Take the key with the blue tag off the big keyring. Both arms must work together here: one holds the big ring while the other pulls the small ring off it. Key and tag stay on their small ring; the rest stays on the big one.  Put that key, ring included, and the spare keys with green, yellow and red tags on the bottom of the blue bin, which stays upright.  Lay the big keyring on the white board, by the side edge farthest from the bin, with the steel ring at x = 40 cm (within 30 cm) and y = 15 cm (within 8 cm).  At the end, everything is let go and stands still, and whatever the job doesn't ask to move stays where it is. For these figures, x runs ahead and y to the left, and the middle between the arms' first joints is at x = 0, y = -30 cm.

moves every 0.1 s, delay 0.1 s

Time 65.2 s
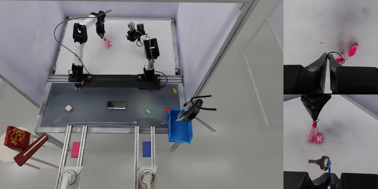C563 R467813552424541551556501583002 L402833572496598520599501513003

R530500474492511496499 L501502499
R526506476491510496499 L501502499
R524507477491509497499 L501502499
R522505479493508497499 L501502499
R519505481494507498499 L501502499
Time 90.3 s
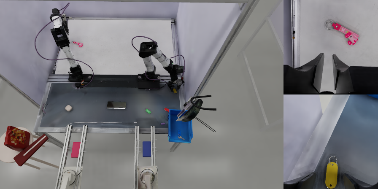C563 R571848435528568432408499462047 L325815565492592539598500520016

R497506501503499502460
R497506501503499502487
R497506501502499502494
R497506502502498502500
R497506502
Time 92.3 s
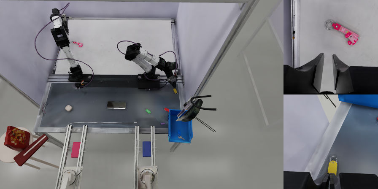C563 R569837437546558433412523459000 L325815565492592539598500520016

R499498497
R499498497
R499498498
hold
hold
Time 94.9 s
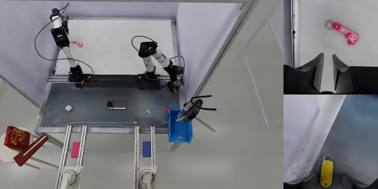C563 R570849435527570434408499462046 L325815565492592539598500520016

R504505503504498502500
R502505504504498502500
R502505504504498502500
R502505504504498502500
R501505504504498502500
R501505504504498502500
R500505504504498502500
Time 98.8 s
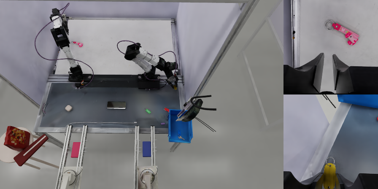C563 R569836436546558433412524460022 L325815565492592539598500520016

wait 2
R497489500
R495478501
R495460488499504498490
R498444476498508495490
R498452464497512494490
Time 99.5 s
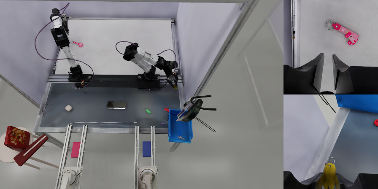C563 R568830434546556431411527463022 L325815565492592539598500520016

R498467462496511496490
R499481463496509497490
R505486474497503497490
R508479472496503494490
R508473468494503492490
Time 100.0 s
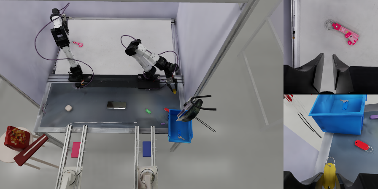C563 R564821419532551420406529481022 L325815565492592539598500520016

R506471461492505491490
R508474469493502492490
R507473469492501492490
R505472467491502493490
R500470460490504493490
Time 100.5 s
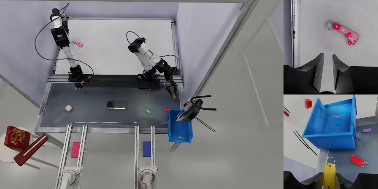C563 R561817406524544414406534491022 L325815565492592539598500520016

R503473468491502494490
R502471468490501494490
R500469467489501494490
R494469460488504494490
R498471468490502495490
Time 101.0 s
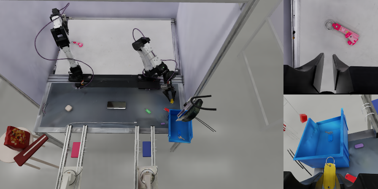C563 R556814395515538409407536499022 L325815565492592539598500520016

R505473465489500496490
R510474461489498497490
R509476452488499497490
R517481451489497498490
R527483453489495498490
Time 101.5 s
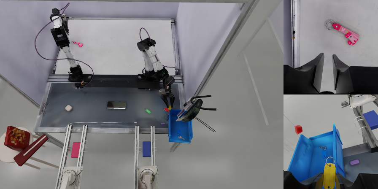C563 R551813381506532405407537506022 L325815565492592539598500520016

R534484457490493499490
R535487457491493500490
R534489458491493500490
R532490462492493500490
R530496463494494502490
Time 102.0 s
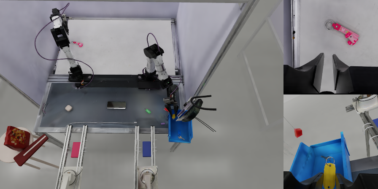C563 R558817364505528404406535505022 L325815565492592539598500520016

R529500463495495503490
R526498468495495502490
R522506469497497504490
R519511470499498506490
R517505474498498505490
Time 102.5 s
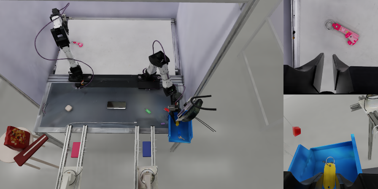C563 R564823353505528404405530504022 L325815565492592539598500520016

R513511476500500507490
R509515477502502509490
R507520474505504513490
R505526477509505516490
R502522486508503514490
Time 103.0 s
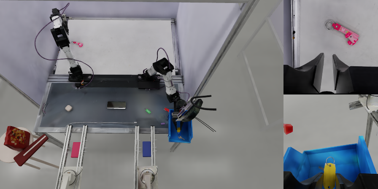C563 R567831343499532405403521508022 L325815565492592539598500520016

R499520490509504515490
R497518492509504515490
R499516491509503514490
R499513494508502512490
R499513497508501511490
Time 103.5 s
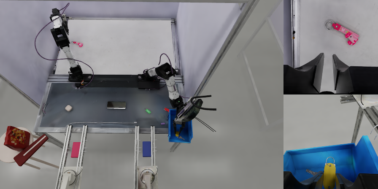C563 R565838339487539409402507516022 L325815565492592539598500520016

R500511497507501510490
R501510496507501510490
R501509496506501510490
R500509497506501510490
R500509497506501509490
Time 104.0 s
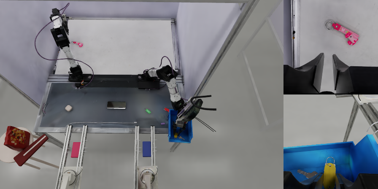C563 R563842337479544413402495521022 L325815565492592539598500520016

R501507498505500508490
R502504499504499506490
R504501500503499504490
R505499499502499503490
R506498498501498502490
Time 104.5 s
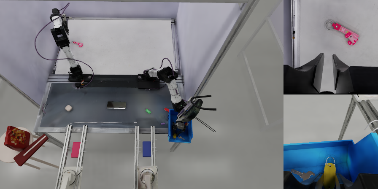C563 R562845337475546415403488522022 L325815565492592539598500520016

R506499498
R505500500
R504501500
R504500501
R504500501
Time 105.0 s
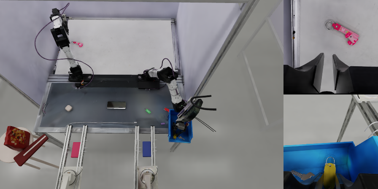C563 R562845336475546415403487521022 L325815565492592539598500520016

R504500501
R503500500
hold
hold
hold
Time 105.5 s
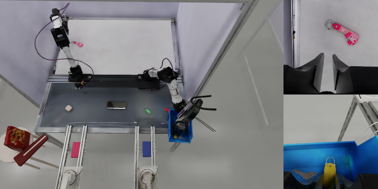C563 R563844336475546415403486520022 L325815565492592539598500520016

R500499500500500500514
R500499500500500500508
R500499499500500500507
hold
hold
hold
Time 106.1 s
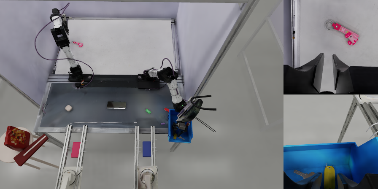C563 R563844336476546415403487521029 L325815565492592539598500520016

R501496503499499497500
R503490505497498494500
R506479510493495487500
R509468514488492481500
R512451516484491477500
R515439513481490474500
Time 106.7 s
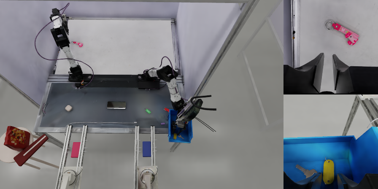C563 R563844340481546413402492517029 L325815565492592539598500520016

R515431511480490473500
R513431514481490473500
R507434520483491476500
R503437525485491478500
R497441533488493481500
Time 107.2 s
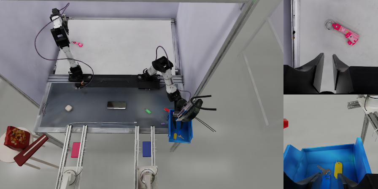C563 R566827347500533406402517506029 L325815565492592539598500520016

R492444537490494483500
R486453539493496485500
R483462540495497488500
R483475537498498491500
R481487538501499493500
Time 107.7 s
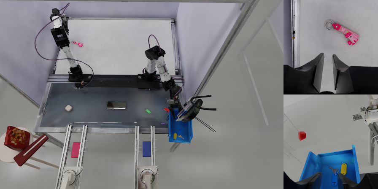C563 R562808360508522403406533499029 L325815565492592539598500520016

R478494540503499494500
R477498542503500495500
R476501544504500495500
R476504544505501495500
R475510546506502496500
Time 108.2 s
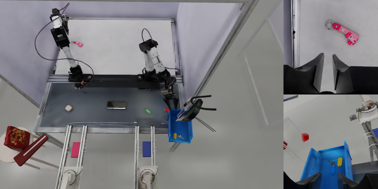C563 R554802374509521403408538500029 L325815565492592539598500520016

R482513534506502497500
R487524533509506497540
R493534533512510497540
R494541536514512498534
R492545534511516499507
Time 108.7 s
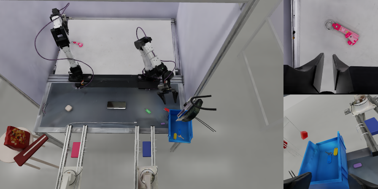C563 R551804386507528404409542505069 L325815565492592539598500520016

R490547528508520501500
R491551525506522502500
R490553514505520508500
R487548505503518510500
R485541498502514511500
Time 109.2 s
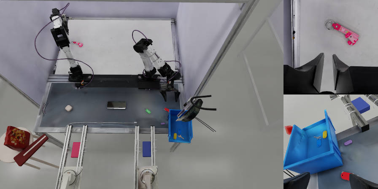C563 R554821396492538408409535523074 L325815565492592539598500520016

R487525498500510507500
R490516496499507505500
R492511494499505504500
R494513493500504505500
R494511493501504505500
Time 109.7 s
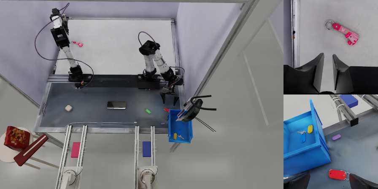C563 R552832395480541411408523531074 L325815565492592539598500520016

R495507493500503504500
R495503492499503503500
R494502491499503503500
R494503491500503504500
R495502492499503504500
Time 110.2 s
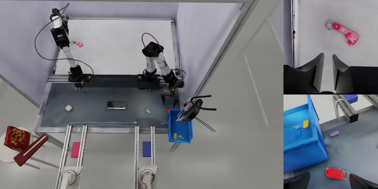C563 R552836394478543413407517532074 L325815565492592539598500520016

R496500494499503502500
R495499496498503501500
R494497496498503500500
R494496496498503500500
R494496496498503500500
R494496497498503500500
R494497497498502501500
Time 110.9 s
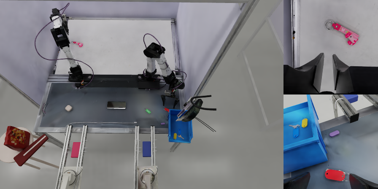C563 R552838393476544413407514533074 L325815565492592539598500520016

R496497498
R497498499
R498499500
R498500501
R498501501
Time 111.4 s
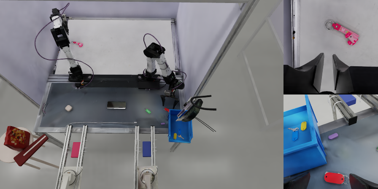C563 R551837392475542413407514534074 L325815565492592539598500520016

hold
R499501501
R499501501
R499501501
R499501501
R499501501
R499501501
R499506501501500501500
R499510501503501502500
R498519500505501505500
R498528499507501508500
R499529498507501508500
R502523497506501506500
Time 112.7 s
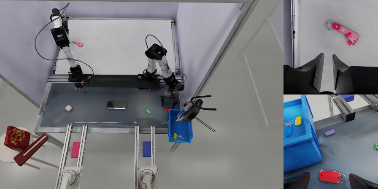C563 R550841392472544415407509535074 L325815565492592539598500520016

R506513494503501503500
R508508493502500501500
R506508495502500501500
R505509496502500502500
R506507496
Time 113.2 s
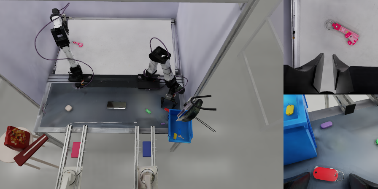C563 R549848392468547418407499536074 L325815565492592539598500520016

R506507497
R504507499
R504507500
R504507501503499500460
R504507501503499500460
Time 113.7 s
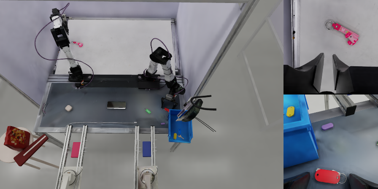C563 R549848391467546417407499536069 L325815565492592539598500520016

R503507501503499500460
R503507502503499500460
R502507503503499500460
R501507504503499500460
R500502505502499498490
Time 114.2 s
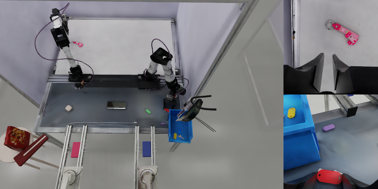C563 R550848390467545417407499537048 L325815565492592539598500520016

R499498506501498497490
R497487508499498494490
R495476509496498491490
R493466509493499489490
R494457505489501487490
R496466502490501490490
